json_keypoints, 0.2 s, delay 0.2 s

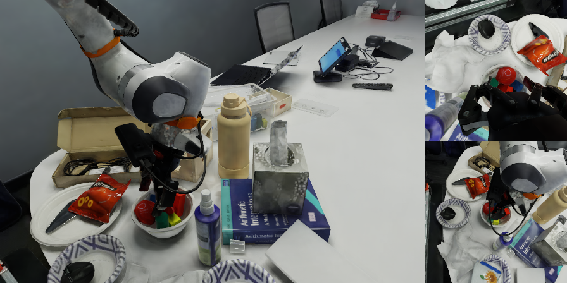R 353 95 82, -36 18 -91, 38 93 4, 88. Camera 69 -349 558, 65 55 -53, 63 -78 -4
{"arm": {"points": [396.0, 73.0, 192.2, 332.4, 45.1, 80.5, 372.9, 144.7, 84.4]}}

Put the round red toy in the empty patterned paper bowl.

{"arm": {"points": [387.0, 79.3, 179.0, 322.1, 50.8, 68.2, 364.2, 149.8, 70.4]}}
